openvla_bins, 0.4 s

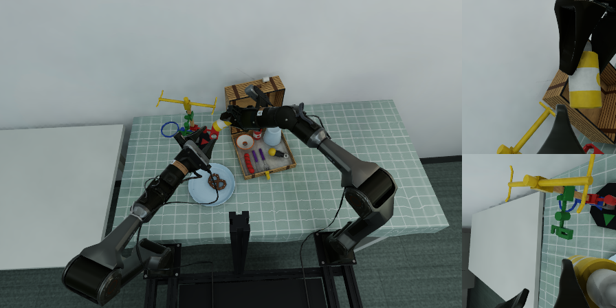R -9 -109 828, -73 -8 68, 63 33 71, 33. L -72 -56 807, 55 -71 43, 58 70 41, 44. Camera 981, -2 -50 -87

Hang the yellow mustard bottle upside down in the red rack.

128 128 128 128 128 129 0 128 128 128 128 128 128 114
